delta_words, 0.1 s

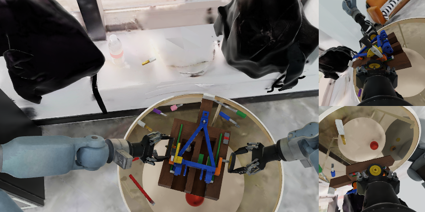R 255 1095 264, -72 69 -5, -23 -31 -92, 72. L 36 1092 318, 79 57 22, -21 60 -78, 72. Camera 1232, 0 92 40, 100 0 0

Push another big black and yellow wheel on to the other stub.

R left 6 up 2 away 2 tipaway 1 close 5 L right 0 tipaway 0 close 5
